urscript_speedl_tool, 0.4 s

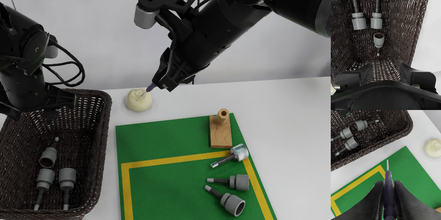R -3 330 402, -52 82 24, 42 0 91, 10. L -233 427 415, -21 93 29, -98 -21 -5, 47. Camera 583, 0 71 71, 100 0 0

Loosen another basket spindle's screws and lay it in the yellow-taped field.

speedl(in_tool([0.000, 0.000, 0.001, -0.01, 0.01, 0.00]), a=5) # right
rq_move(255) # right
speedl(in_tool([0.013, -0.004, 0.063, -0.18, 0.03, 0.29]), a=5) # left
rq_move(135) # left
